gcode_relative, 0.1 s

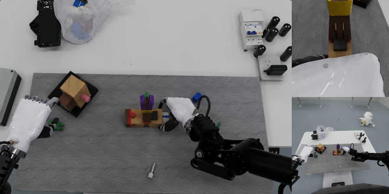R 435 -37 63, 0 76 -65, 100 0 0, 59, tips -57 103 188, -61 181 203, -63 120 151, -83 124 141, -103 129 132. L 400 254 197, 40 -49 -77, 82 -18 54, 34, tips 36 111 188, 38 181 198, 43 127 147, 64 131 139, 85 135 132. Camera 150 3 977, 36 1 -93, 2 -100 0

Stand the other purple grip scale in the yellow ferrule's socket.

T1 G91 G1 X0.1 Y0.2 Z0.5 A0.0 B-0.1 C0.3 S21.1
T1 M100 (thumb) 0.1 1.7 -0.5
T1 M100 (index) -0.9 -4.8 0.5
T2 G91 G1 X0.0 Y0.0 Z0.0 A0.0 B0.0 C0.0 S38.0
